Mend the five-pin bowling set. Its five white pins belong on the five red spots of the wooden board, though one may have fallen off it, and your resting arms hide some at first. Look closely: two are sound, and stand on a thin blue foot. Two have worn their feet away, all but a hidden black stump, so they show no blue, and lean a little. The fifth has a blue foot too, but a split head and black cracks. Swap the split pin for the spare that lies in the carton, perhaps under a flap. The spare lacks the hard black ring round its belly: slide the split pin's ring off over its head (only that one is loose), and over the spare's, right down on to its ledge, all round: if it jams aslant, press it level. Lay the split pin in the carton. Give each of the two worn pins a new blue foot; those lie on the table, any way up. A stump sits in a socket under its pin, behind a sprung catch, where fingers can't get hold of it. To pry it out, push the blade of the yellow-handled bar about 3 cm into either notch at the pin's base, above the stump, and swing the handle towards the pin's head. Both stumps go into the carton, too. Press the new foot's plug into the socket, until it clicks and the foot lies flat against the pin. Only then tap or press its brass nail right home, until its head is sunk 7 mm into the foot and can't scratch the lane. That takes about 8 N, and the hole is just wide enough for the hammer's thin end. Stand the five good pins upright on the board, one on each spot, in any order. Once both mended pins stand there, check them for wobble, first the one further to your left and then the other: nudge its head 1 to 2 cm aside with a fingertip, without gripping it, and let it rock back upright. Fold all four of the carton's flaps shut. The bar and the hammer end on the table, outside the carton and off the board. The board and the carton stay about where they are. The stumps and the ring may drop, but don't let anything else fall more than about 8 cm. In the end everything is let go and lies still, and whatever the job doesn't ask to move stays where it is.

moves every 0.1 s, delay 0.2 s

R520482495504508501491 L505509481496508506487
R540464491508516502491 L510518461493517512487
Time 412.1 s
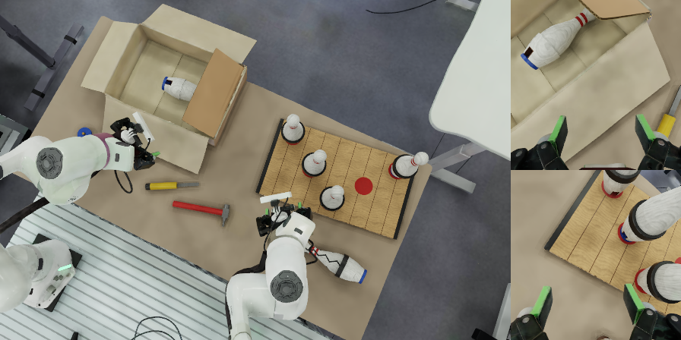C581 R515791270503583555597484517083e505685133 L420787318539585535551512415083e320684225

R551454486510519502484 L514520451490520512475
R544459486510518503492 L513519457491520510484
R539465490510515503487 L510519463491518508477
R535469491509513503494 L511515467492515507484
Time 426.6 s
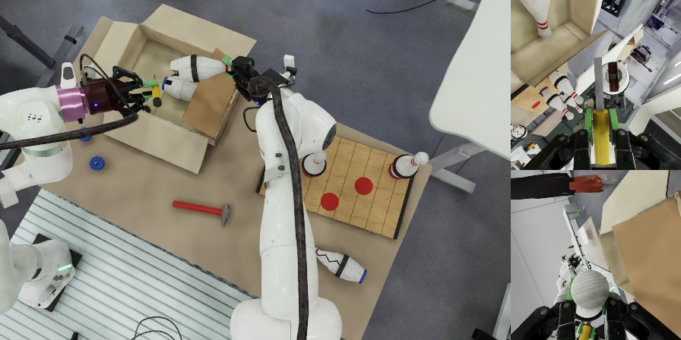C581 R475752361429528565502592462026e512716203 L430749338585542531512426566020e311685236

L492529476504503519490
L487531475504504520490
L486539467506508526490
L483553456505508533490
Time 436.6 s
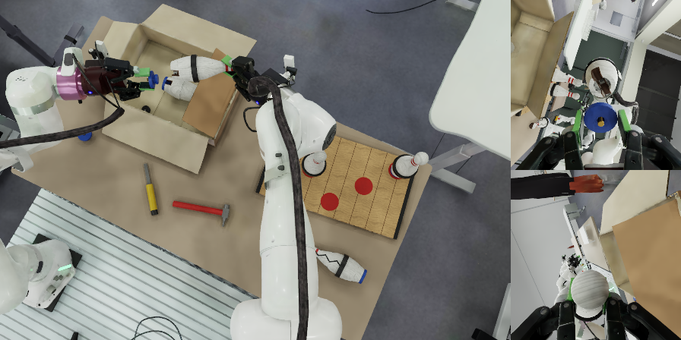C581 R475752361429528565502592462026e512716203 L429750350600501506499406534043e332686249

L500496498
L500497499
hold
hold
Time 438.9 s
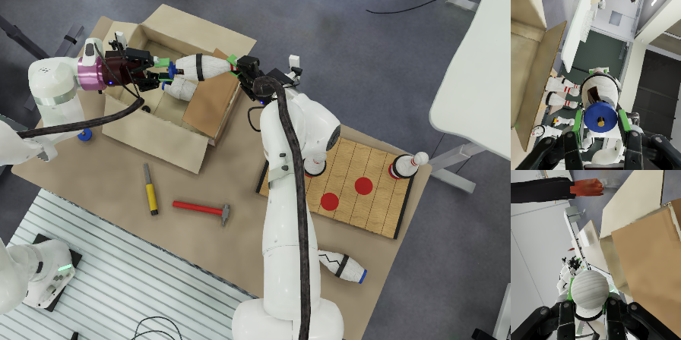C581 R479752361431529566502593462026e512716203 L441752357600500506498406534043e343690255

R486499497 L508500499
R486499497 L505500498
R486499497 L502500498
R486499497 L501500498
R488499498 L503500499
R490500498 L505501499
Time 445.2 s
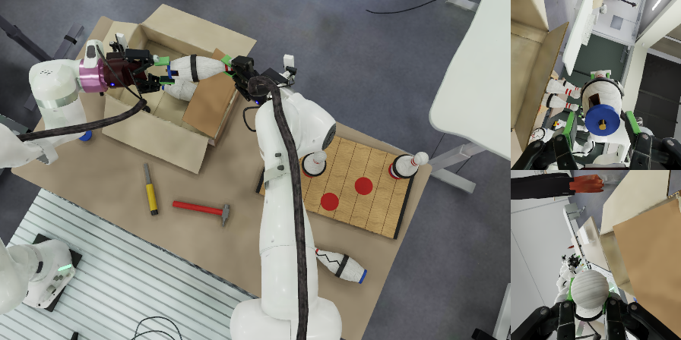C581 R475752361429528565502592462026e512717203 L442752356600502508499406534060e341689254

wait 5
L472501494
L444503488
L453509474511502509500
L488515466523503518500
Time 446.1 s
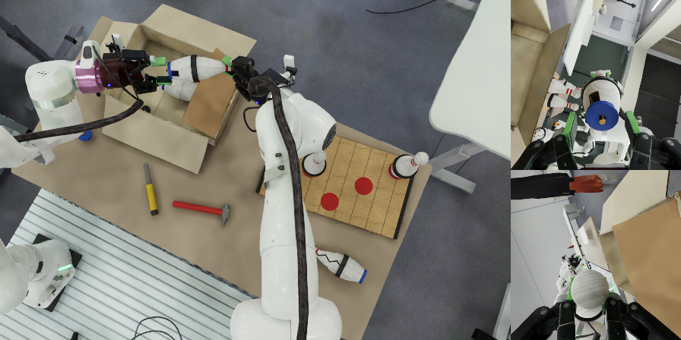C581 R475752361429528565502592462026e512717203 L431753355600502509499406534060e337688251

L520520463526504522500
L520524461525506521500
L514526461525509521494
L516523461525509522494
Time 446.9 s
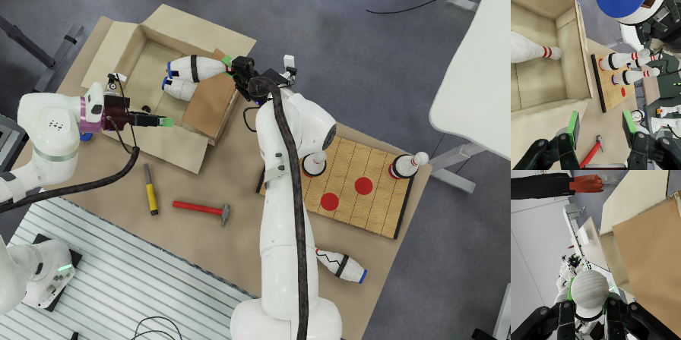C581 R475752361429528565502592462026e512716203 L439771322584553505550425457054e323684236

L516522461519518521500
L516522462518519521500
L516524463516521520494
L516524464516522521494
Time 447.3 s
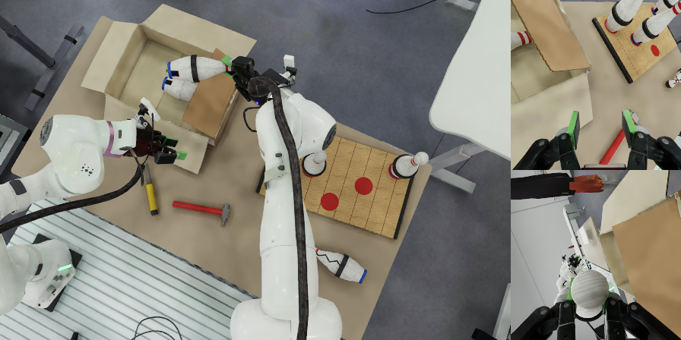C581 R475752361429528565502592462026e512716203 L446780304566575503550459424054e326684233

L516523464514524520494
L517521464512524520500
L517521464509525520500
L518522464508526520500
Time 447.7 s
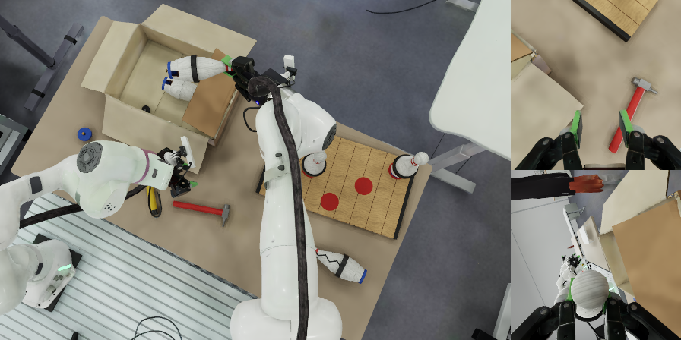C581 R475752361429528565502592462026e512716203 L452791287542591500524489404046e334684233

L517519468505524517500
L516516473503521514500
L510510483502514509500
L508506489502509506500
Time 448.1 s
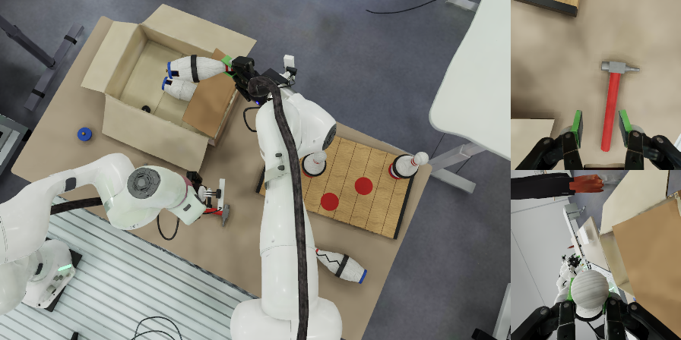C581 R475752361429528565502592462026e512716203 L458799272517598497489499401046e343686236

L503503496501504503500
L502501499
L502500502
hold
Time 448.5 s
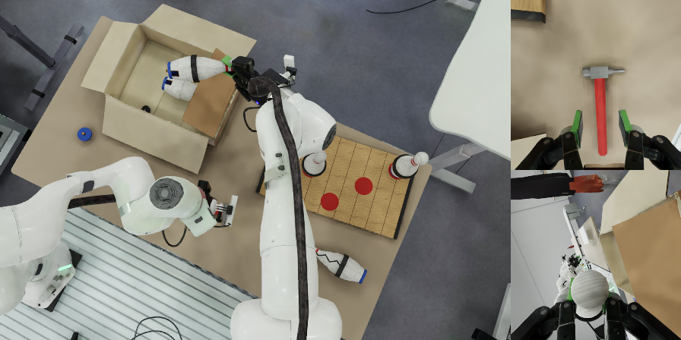C581 R475752361429528565502592462026e512716203 L460801269512599498481500402046e348688237

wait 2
L504511499
L506520498
L507524498
L506518499
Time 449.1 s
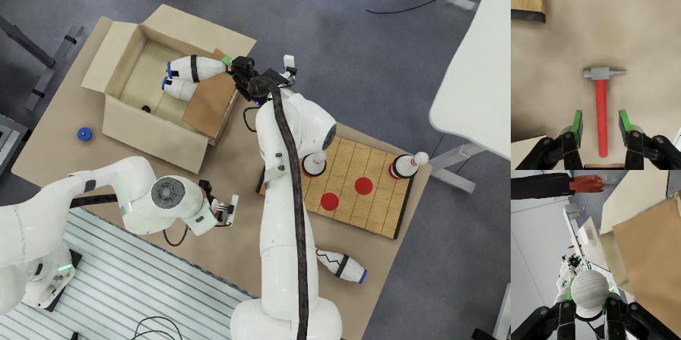C581 R475752361429528565502592462026e512716203 L461805269511599497481499402046e350688238

L502507500
L501506500
L501508500
L502510500
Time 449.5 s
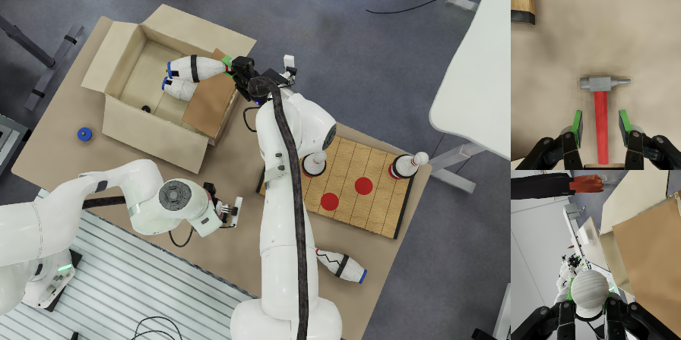C581 R475752361429528565502592462026e512716203 L462810268511599497481499402046e354690240

L503508500
L502506500
L502506500
L502508500
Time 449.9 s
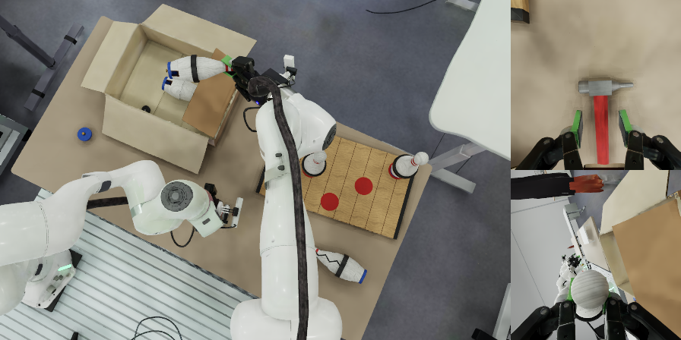C581 R475752361429528565502592462026e512716203 L463813268511599497481499402046e356691241

L501505501
L501502501501499499460
L500499501501499499460
L499499500500499500460
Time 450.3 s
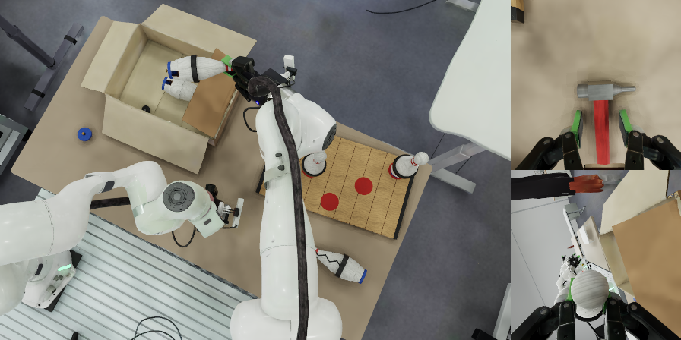C581 R475752361429528565502592462026e512716203 L463815268512599497482500402043e357691241

L499499500500500500466
L500499500500500500474
L500499500500500500482
L500499500500500500482
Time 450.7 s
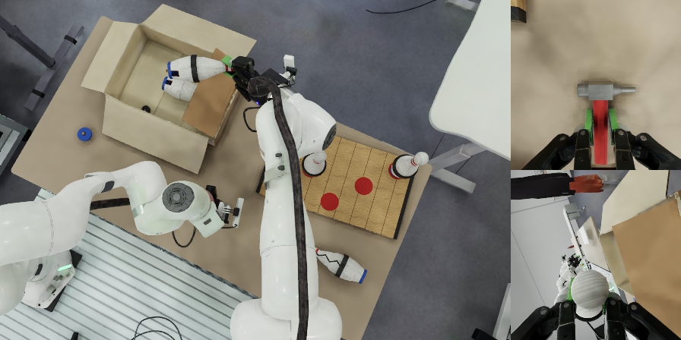C581 R475752361429528565502592462026e512716203 L463815268512599498482500402018e355691241

L500499500500500500482
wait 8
L498474504500498500490
L495448508500497500490
L485435521500488501490
L478446530499480503490
L478458537499479503490
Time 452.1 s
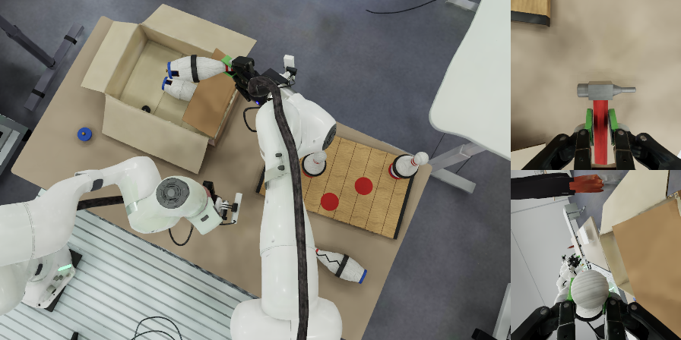C581 R475752361429528565502592462026e512716203 L461797272512599499491500400018e349688238

L480455536500480502490
L478450535500479502490
L476451535500479502490
L477455538500479502490
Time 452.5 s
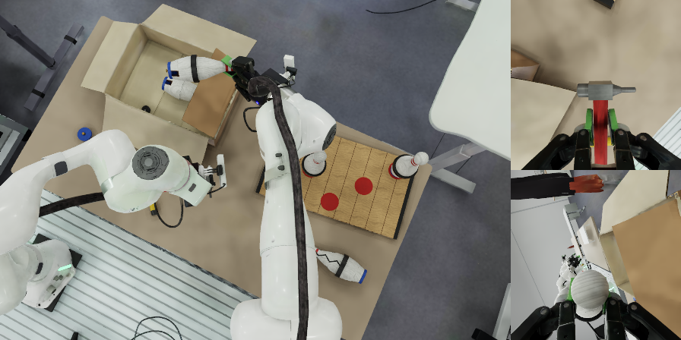C581 R475752361429528565502592462026e512716203 L451777288510600501524498403018e340685236

L477458539501478502490
L475465541501477502490
L475471543501475502490
L476482541501472502490
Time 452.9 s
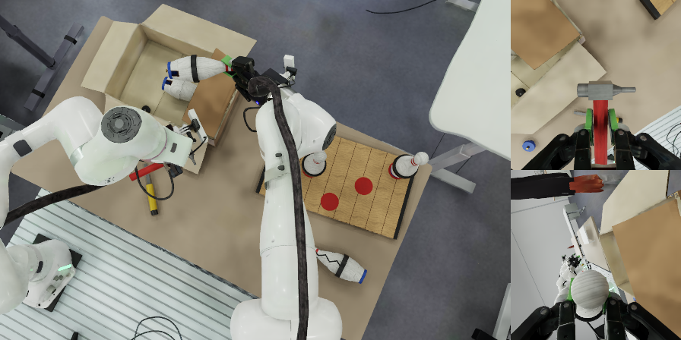C581 R475752361429528565502592462026e512716203 L441759304507600503555499416018e336685236

L478488538501470502490
L480495537501469501490
L478497540502469501490
L476499542503469501490
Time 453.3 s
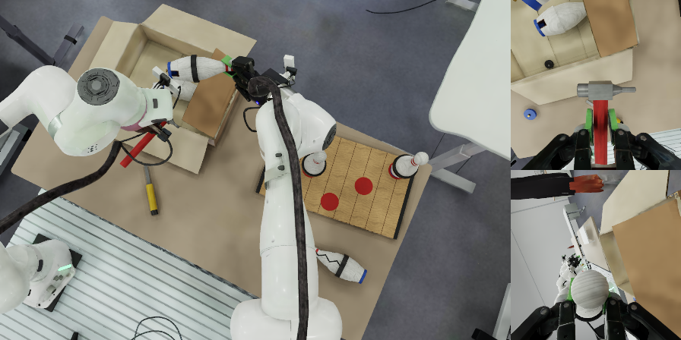C581 R475752361429528565502592462026e512716203 L430752320503600506586501449018e336685239

L477500541503470501490
L481501537503470500490
L483501535503469500490
L500501524502482500490
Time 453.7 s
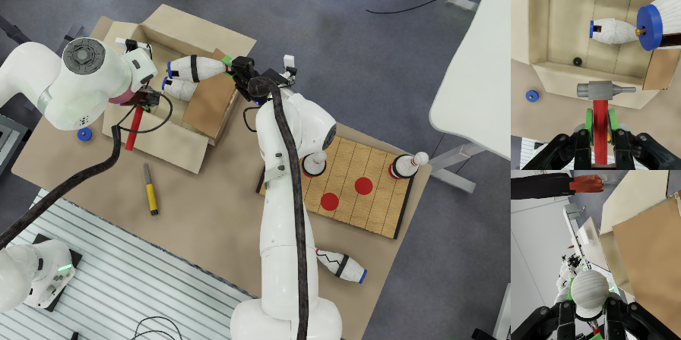C581 R475752361429528565502592462026e512716203 L420752337499599510600501494018e338686243

L514501516501495500490
L517501508
L510501507
L503499504
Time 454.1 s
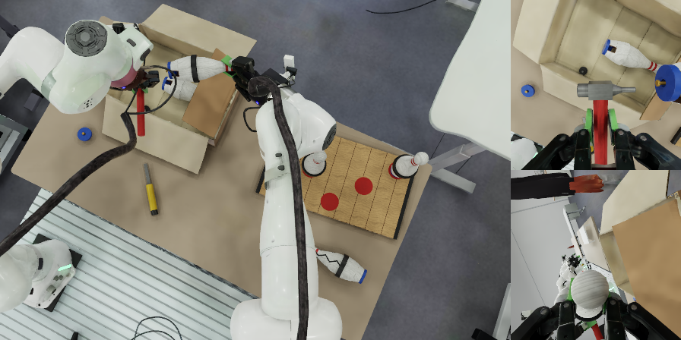C581 R475752361429528565502592462026e512716203 L423753344498599512600501510018e342688247

L501500502
L500502501
L500502501
L501501502
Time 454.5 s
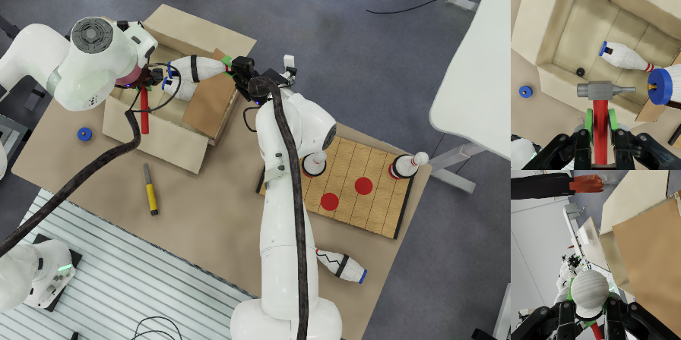C581 R475752361429528565502592462026e512716203 L423752345498599512600501510018e343688249

L501501502
L501501502
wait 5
L502501501
L505502501
L507503501
L506502501
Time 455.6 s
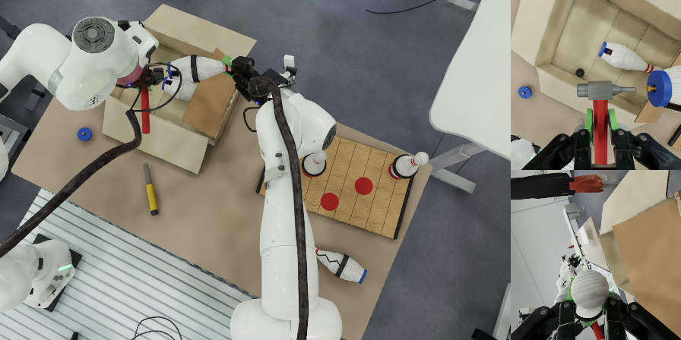C581 R475752361429528565502592462026e512716203 L424753345498599512599501510018e344689249

L503500500
hold
hold
hold
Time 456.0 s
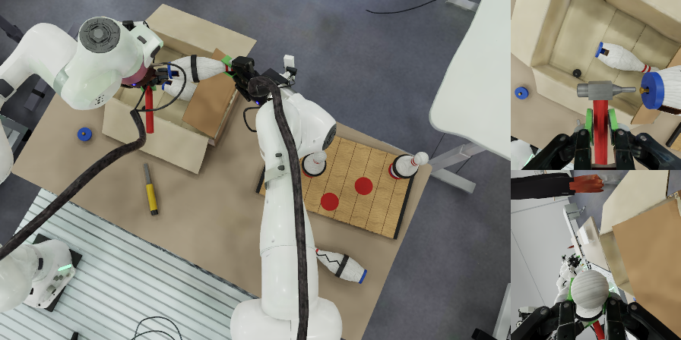C581 R475752361429528565502592462026e512716203 L426753346498599512599501510018e345689250

L500501499
hold
L503501499
L505500500
L508500501
L509501502
L510501501
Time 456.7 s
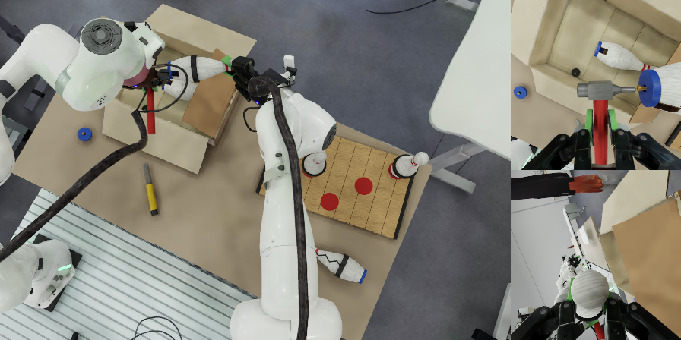C581 R475752361429528565502592462026e512716203 L428753345498599512599501510018e346690251

R498499500 L512500501
R497499499 L514500501
R496499499 L516500501
R495500499 L516501501
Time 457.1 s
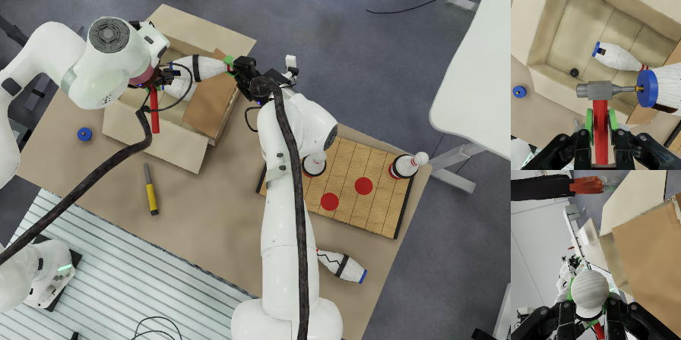C581 R477752361430528565502593462026e512716203 L430754346496599512599502511018e348691252

R495500499 L514501500
R494499499 L513500500
R493499498 L515500500
R492499498 L517500500
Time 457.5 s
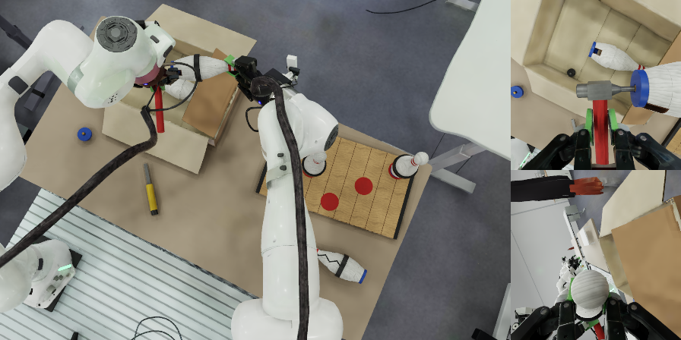C581 R477752361430529566502592462026e512716203 L432754346496599512599503511018e350692254

R492499498 L518500500
R490499498 L515501500
R491499498 L511501500
R491499498 L510501500
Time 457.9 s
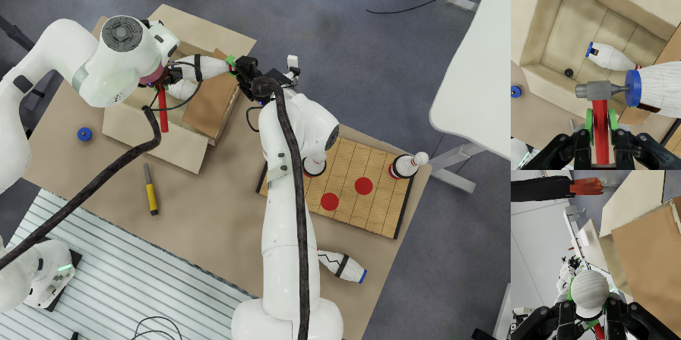C581 R478752361430529566502592462026e512716203 L434754346495599512599503511019e351692254

R491499498 L510501500
R491499498 L510501500
R491499498 L510501500
R491499498 L510501500
R491499498 L510501500
R491499498 L482502496
R491499498 L453503492
R496498499 L458519471500495498490
R507499502 L483535453500491499490
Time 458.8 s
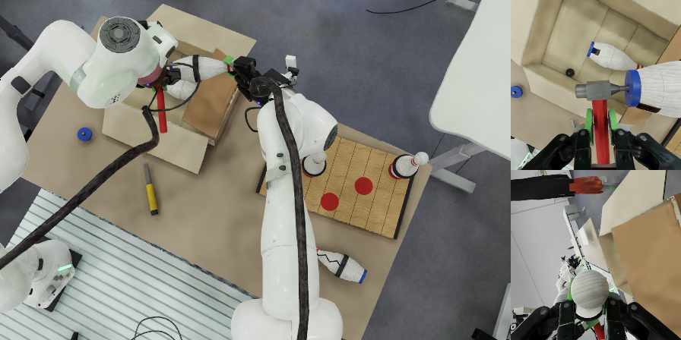C581 R473752360429528564503592462026e512716202 L426754345497599512599502510018e347690251

R508484479502500497490 L518547442501491500490
R505467458504500492490 L518544447501490500490
R510454442504501490490 L513538451501490499490
R512459443503500491490 L514538449500491499490
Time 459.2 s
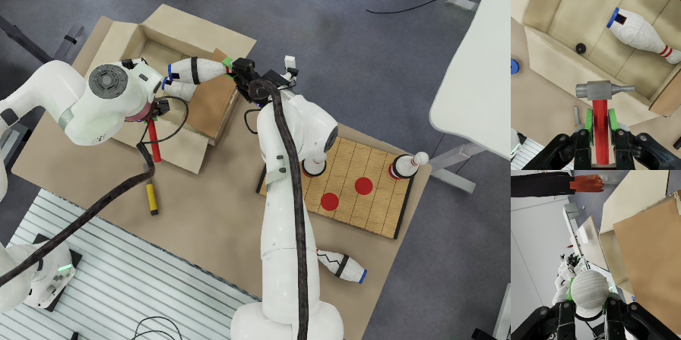C581 R476745353430530565507593465026e512710195 L425770323495599511597502525018e338685240

R521475449504499489490 L516541447501491499490
R530478450505499488490 L516540448501490499490
R541483450506499484490 L515539448501490499490
R546490452507498481490 L515539448500491499490
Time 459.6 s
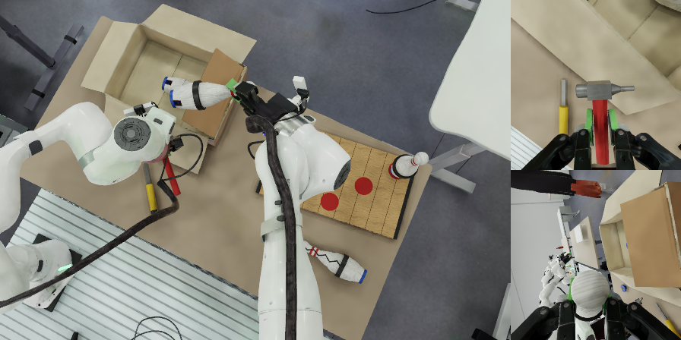C581 R485730331435536568522593472026e510693173 L432787301495599511592501538018e338685236

R552499459506498481490 L516540449500491499490
R553501461506498482490 L517542449501490500490
R554502462506497482490 L513535462501493500490
R553502462506497481490 L509529476501496500490
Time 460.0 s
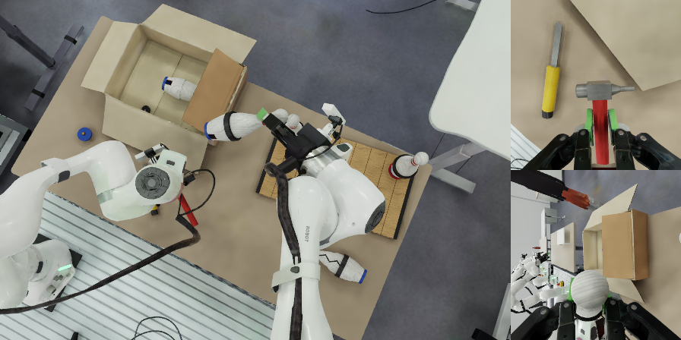C581 R506727313445545570548586482026e510687154 L438804278493599510586501551018e341686235

R554501462505497481490 L503519494
R554500462505497482490 L501515499
R554504463504496481490 L501509501
R555509465504496480490 L500507501
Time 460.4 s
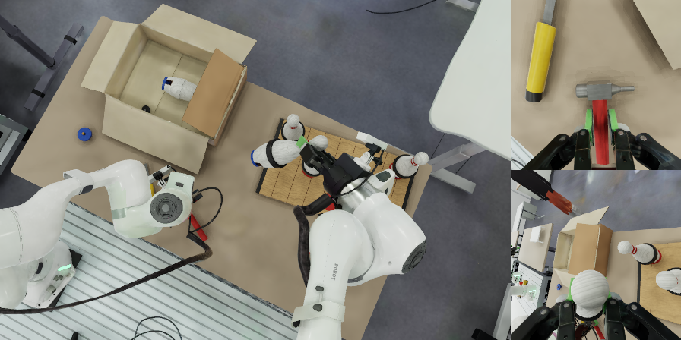C581 R529727297455553572571570492026e509685143 L440813272493599511584500554018e346687237

R554521475504495479490 L500504500500499499524
R553530481505494478490 L500502500500499499524
R549544495504495478490 L500500500500500500524
R542550504504495479490 L499500500500500500516
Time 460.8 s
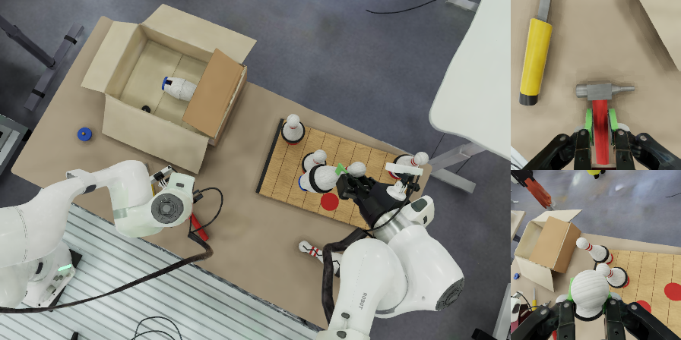C581 R552735285467560573589545503026e510685139 L440815272493599511584500555026e347687237

R536554512503495480490 L499500500500500500508
R535554514503496481490
R530547513502496483490
R525541512502496485490
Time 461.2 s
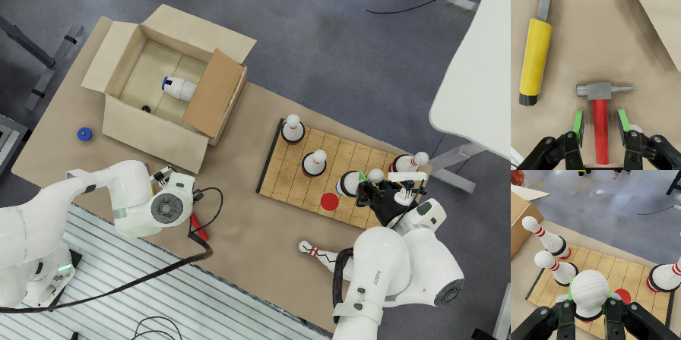C581 R569757288481565573598517511026e514686147 L440815273493599511584500555042e347687237

R519526508502497490490
R514517505501499493490
R506505503500499496490
R502500502
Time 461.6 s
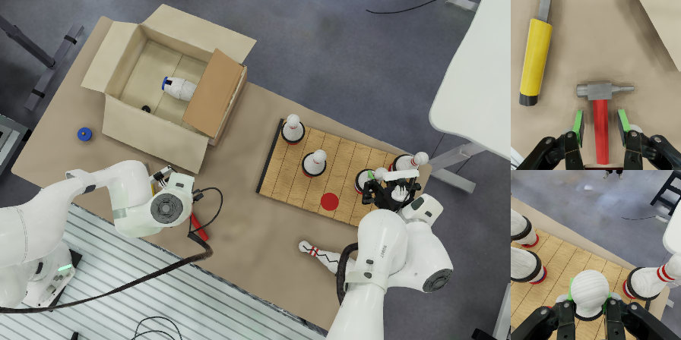C581 R577771291488567574599501516026e518688156 L440815272493599511584500555042e347687237

hold
hold
hold
hold
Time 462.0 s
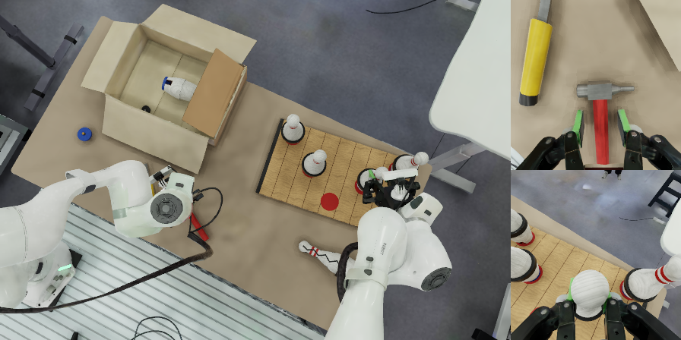C581 R577771291488567574599500516026e518688157 L440815272493599511584500555042e347687237

hold
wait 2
R501505500 L491481504501503501500
R501511500 L481463508502506501500
R500513500 L461464515504512502500
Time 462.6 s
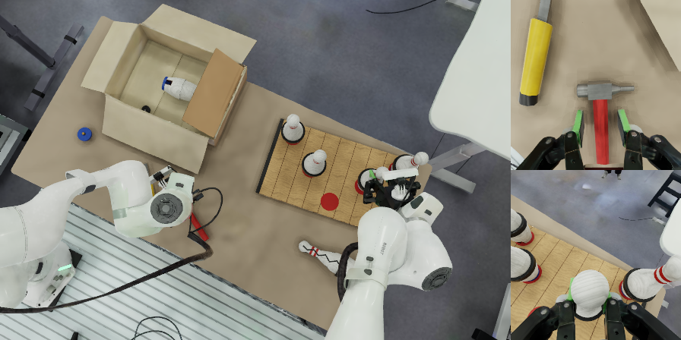C581 R577771291488567573599500516026e518688158 L440813273493599511585500553042e343686235

R500510500 L449482518505518503500
R499505500501501500490 L451499518505517503500
R500506499 L460496517505514501500
R499506499500500500530 L473494511504509501500
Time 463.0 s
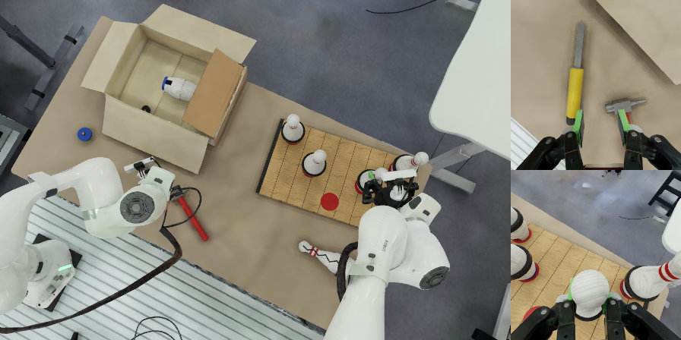C581 R578775291489567574599500515026e519688159 L422803280493598519594500534042e329684227

R499506499500499500530 L481496508502506501500
R499506499500500500530 L494499503501503501500
R499502500500500500522 L499500502
R499500499500500500513
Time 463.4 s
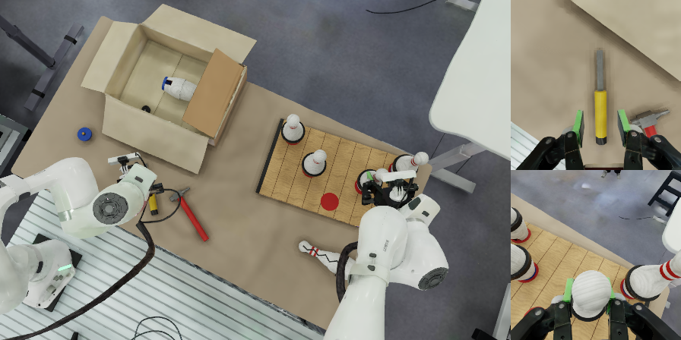C581 R577776291489566574599500515043e519689159 L413801283494597523597500524042e321684222

R499501499500500500505
R499502499
hold
hold
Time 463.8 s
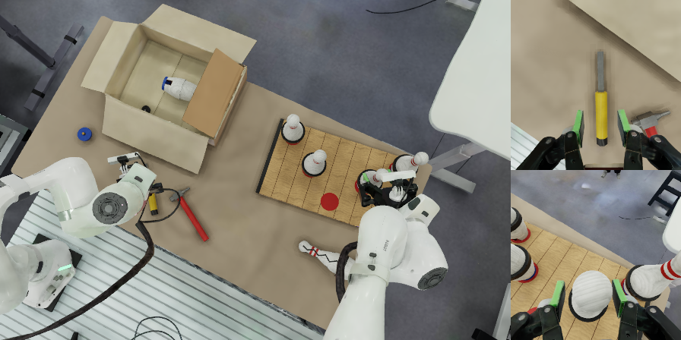C581 R577776291489566574599500515057e519688159 L413801283494597523597500524042e321684222

hold
R503481478
R506462456
R498440461499501500500
R489436483498503500500
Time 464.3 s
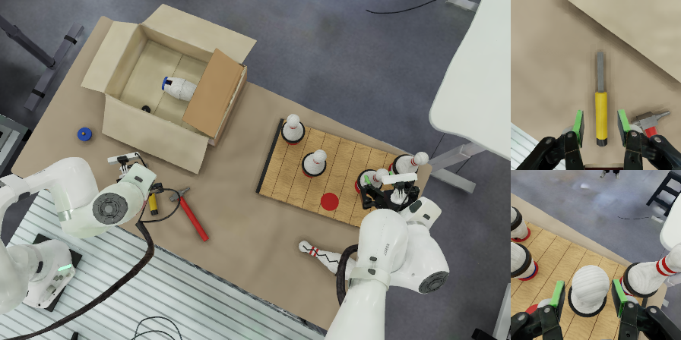C581 R579769284490566575599499514057e516687153 L413801283494597524597500524042e321684222

R484438507497505499500
R486439509498505500500
R479441511498505500500
R470446516498505500500
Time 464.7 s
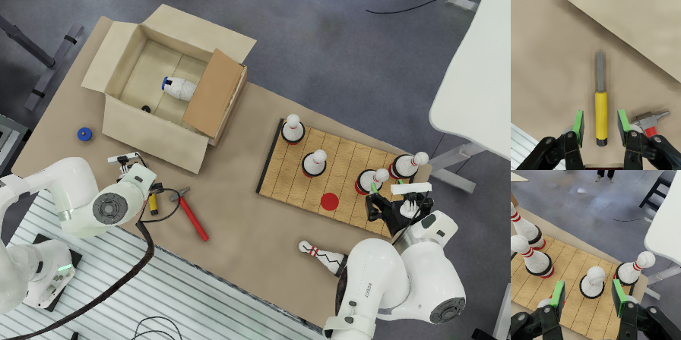C581 R573741281494567574600499509057e510685138 L413801283494597524597500524042e321684223

R456463526498509499500
R450474529499511498500
R444490532499512497500
R444497532499511498500
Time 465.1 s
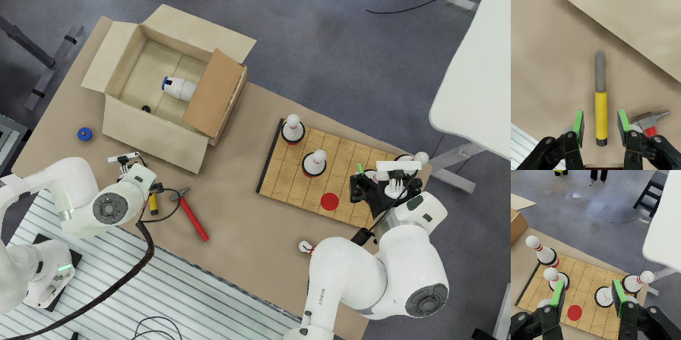C581 R555723291503568574600498499057e505685137 L413801283494597524597500524042e321684223

R448509532499511498500 L500512503
R448516533500512499500 L499524506500501500500
R456533529501513498500 L499528507
R463543525502512497500 L499521506
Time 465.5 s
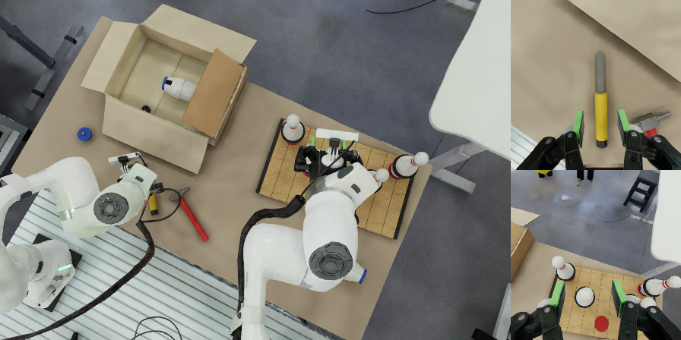C581 R531725304515568572599496483057e501685142 L413806284494597524597501524042e323684224

R483530514502507498500 L499507503
R490535510502507499500 L499507502
R493545507501509499500 L499510503
R487544508501506499500 L499509502
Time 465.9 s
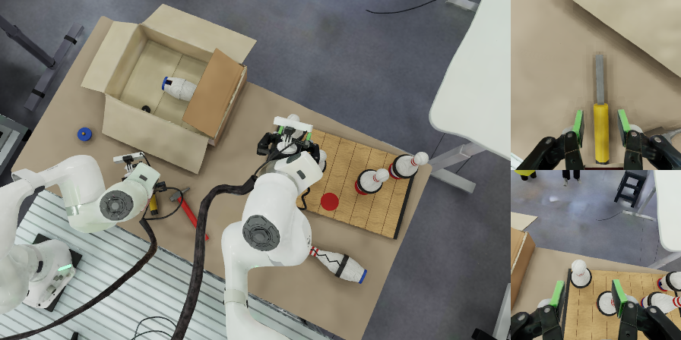C581 R521739310526566570595494471057e501686151 L413811286494597524597500523042e328684227

R493534509503504499500 L500505502
R496533507502507498500 L500502501
R490538506501506499500 L499502501500500500460
R497522507501504499500 L499502501500500499460
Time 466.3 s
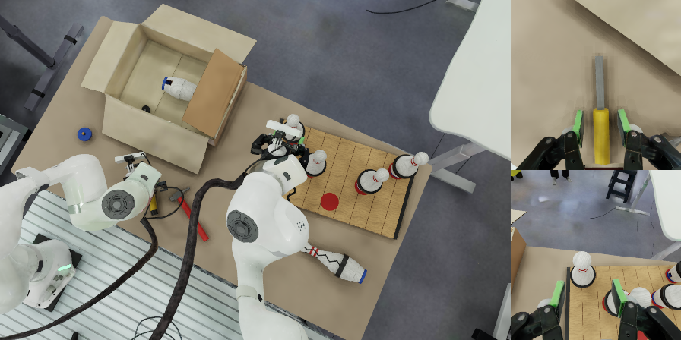C581 R515759312533565568592492462057e506687157 L413814286494597524597500523042e329684229

R502503504 L500500501500500499461
R499502500 L499499500500500500469
L499499500500500500478
R503499501 L499499500500500500480
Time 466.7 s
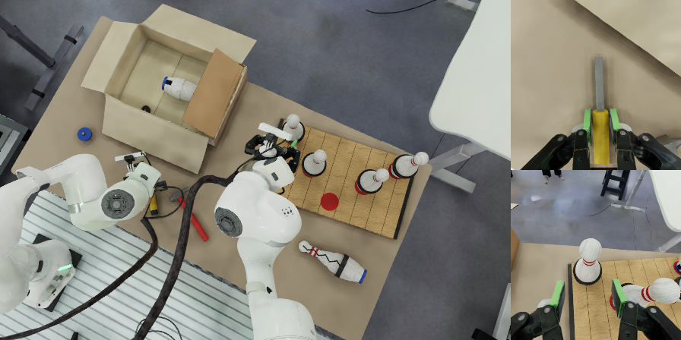C581 R514764313536564568591492460057e510688162 L413815287495597523597500523020e330684229

R502499501 L499499500500500500480
L499499499500500500480
hold
hold
hold
